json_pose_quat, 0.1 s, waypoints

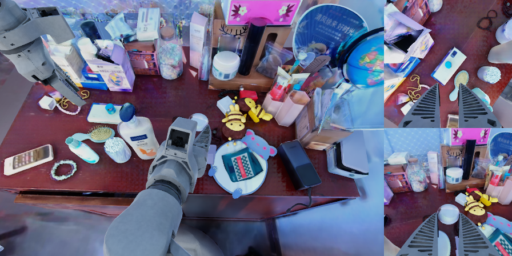R 550 -60 113, 82 -11 -56, -14 -99 -1, 47. L 589 272 150, 6 -7 -100, -76 -65 0, 45. Base. Camera 303 -86 567, 47 7 -88, 13 -99 -1
{"right": {"position": [0.550, -0.060, 0.113], "rotation": [0.028, 0.881, -0.066, 0.468], "gripper": 0.047}, "left": {"position": [0.589, 0.272, 0.150], "rotation": [0.018, 0.908, -0.416, 0.040], "gripper": 0.045}, "base": [0.000, 0.000, 0.000]}

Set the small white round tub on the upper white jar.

{"right": {"position": [0.513, -0.027, 0.108], "rotation": [0.013, 0.886, -0.040, 0.463], "gripper": 0.031}, "left": {"rotation": [0.021, 0.908, -0.417, 0.040], "gripper": 0.046}, "base": [0.000, 0.000, 0.001]}
